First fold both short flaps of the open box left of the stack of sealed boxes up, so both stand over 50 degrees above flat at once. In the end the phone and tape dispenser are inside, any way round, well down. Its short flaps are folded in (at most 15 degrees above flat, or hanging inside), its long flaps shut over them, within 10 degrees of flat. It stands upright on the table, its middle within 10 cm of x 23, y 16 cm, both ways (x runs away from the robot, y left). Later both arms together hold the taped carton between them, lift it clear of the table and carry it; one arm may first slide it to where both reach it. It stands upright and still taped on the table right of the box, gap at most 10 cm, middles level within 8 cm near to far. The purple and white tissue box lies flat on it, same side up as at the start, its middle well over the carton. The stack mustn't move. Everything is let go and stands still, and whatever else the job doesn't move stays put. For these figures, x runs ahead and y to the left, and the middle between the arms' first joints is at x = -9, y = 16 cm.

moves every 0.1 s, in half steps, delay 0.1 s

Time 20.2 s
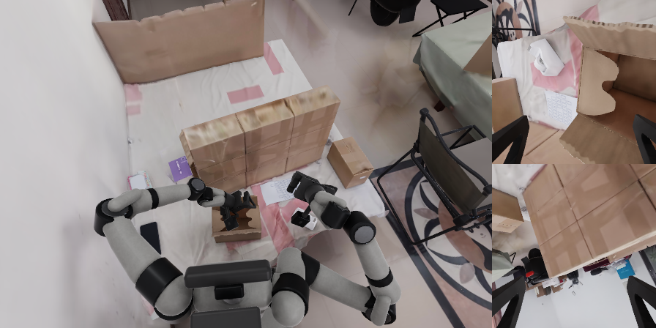C558 R544689354497562578409465524089e589717269 L496758356563578496423562484089e410669318

L522568502
L540562499
L552556498
L552556498
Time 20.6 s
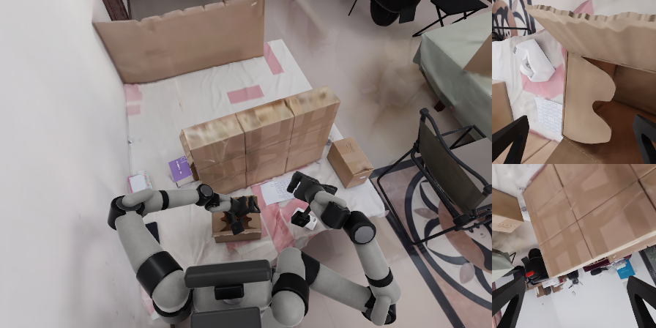C558 R544689354497562578409465524089e589717269 L502770356563578497423561484089e414677324

L532512499
L516468497
L505444506
L503444510
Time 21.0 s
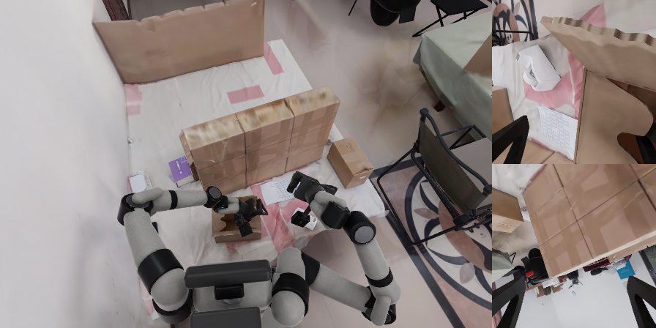C558 R544689354497562578409465524089e589717269 L508769356563577496423562484089e417679326

L514450503
L522454502
L532460501
L538468501
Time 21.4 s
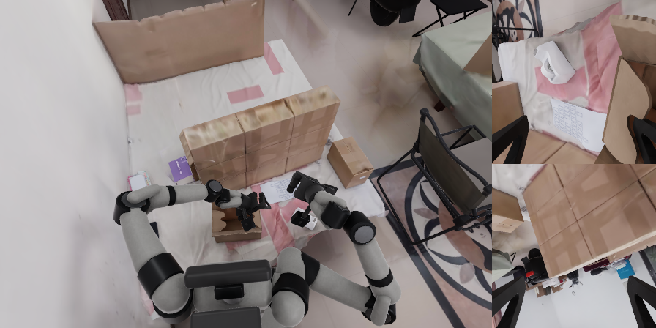C558 R544689354497562578409465524089e589717269 L511758358563578497423562483089e418673326

L550480500
L556488503
L530478501
L502462502
